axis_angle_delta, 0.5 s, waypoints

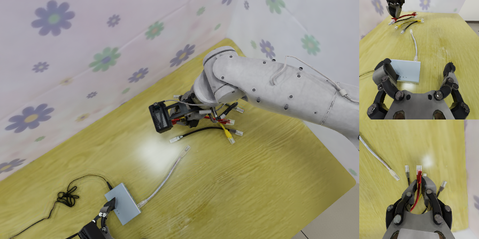R 517 -190 61, 14 43 -89, 95 -32 0, 10. L 386 72 50, 4 -97 -23, -100 -4 2, 120. Camera 364 -76 758, 21 -16 -96, -63 -78 -1

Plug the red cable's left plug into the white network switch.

right position: -7.9 13.3 0.2; rotation: 0.13 -0.03 0.99 18.2; gripper: 0.0
left position: -0.9 0.6 -1.7; rotation: 0.93 0.31 -0.18 2.8; gripper: 12.0
